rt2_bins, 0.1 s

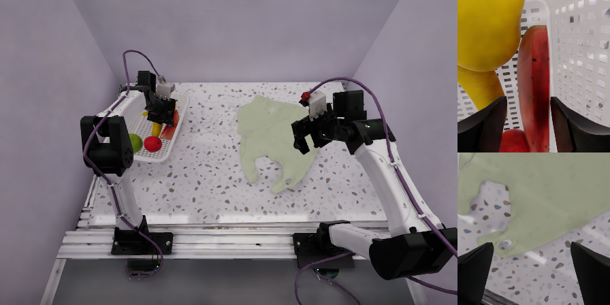R 294 -238 227, 59 31 -75, 53 -84 7, 87. L 474 277 74, 43 -18 -89, -28 -96 5, 48. Camera -119 13 850, 50 0 -87, 0 -100 0

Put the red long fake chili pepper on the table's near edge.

0 128 128 128 128 128 128 0 128 128 125 129 129 128 115
